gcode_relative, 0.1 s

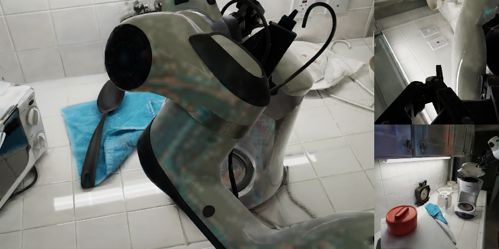R 407 -245 436, 61 -64 -47, -14 49 -86, 44. Camera -215 14 920, 67 -17 -72, -25 -97 0

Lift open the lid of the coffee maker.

G91 G1 X1.9 Y-22.3 Z10.9 A5.7 B-0.3 C0.9 S44.6
